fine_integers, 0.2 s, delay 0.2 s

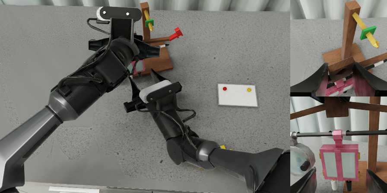R 369 49 106, 86 50 -7, 49 -87 -10, 58. L 413 78 205, 77 -6 -63, -8 -100 -1, 29. Camera -1 -5 715, 46 7 -88, 6 -100 -4
36931,4893,10644,-19909,-4221,-18026,5764,41281,7809,20540,28081,-1182,13395,2932

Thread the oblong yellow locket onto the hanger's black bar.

33531,707,10953,-21127,-536,-11991,5638,41277,7893,20721,27967,-1223,13511,0
